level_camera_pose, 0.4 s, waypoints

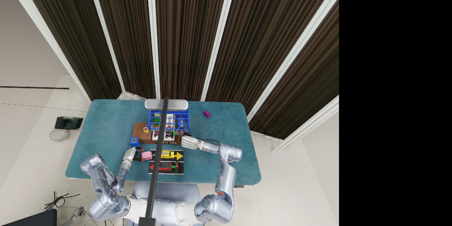R 120 1092 553, -2 79 61, -100 1 -5, 16, tips -19 99 102, -38 115 130, -34 77 77, -48 82 64, -65 80 58. L -187 1216 468, 80 59 13, -16 0 99, 55, tips -4 90 126, 11 134 149, 13 82 72, 32 78 72, 49 80 66. Camera 1273, 0 82 57, 100 0 0
R530773388498579561400501495016t500500500i500500500m500500500r500500500l500500500 L453804367580559513484500599055t500500500i500500500m500500500r500500500l500500500

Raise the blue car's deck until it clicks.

R530762388497579561400500495003 L453804367580559513484499599061
